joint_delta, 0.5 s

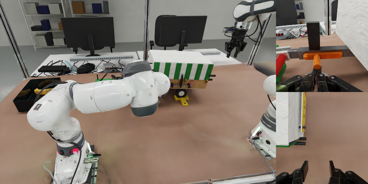R joints -16 -32 19 -135 11 106 -2, 399 -472 364, 0 0 -100, 3 -100 0, 46. L joints -108 74 66 -111 137 171 146, 561 127 82, 93 -14 -33, -16 -99 -4, 1. Camera -546 287 723, 84 -11 -53, -13 -99 1

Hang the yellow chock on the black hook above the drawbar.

L405478521409488500496501
